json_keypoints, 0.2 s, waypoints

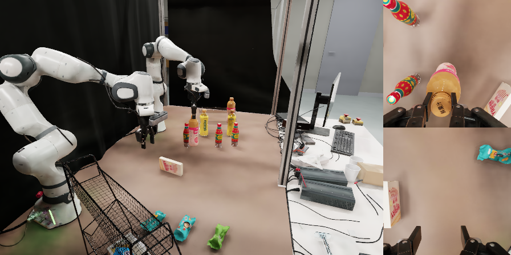R 304 -237 271, -1 -1 -100, -25 -97 1, 60. L 421 182 286, 0 0 -100, 28 -96 0, 30. Camera 810 -1182 805, -26 88 -39, 96 28 0
{"right": {"points": [304.2, -236.3, 391.1, 313.4, -198.2, 270.8, 293.7, -276.0, 271.4]}, "left": {"points": [421.6, 181.7, 405.8, 428.3, 157.6, 285.9, 414.5, 205.6, 285.8]}}

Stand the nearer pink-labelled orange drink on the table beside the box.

{"right": {"points": [304.4, -236.4, 391.1, 313.5, -198.3, 270.9, 293.8, -275.4, 271.3]}, "left": {"points": [437.6, 163.9, 361.6, 440.8, 154.1, 241.7, 435.2, 173.4, 241.6]}}
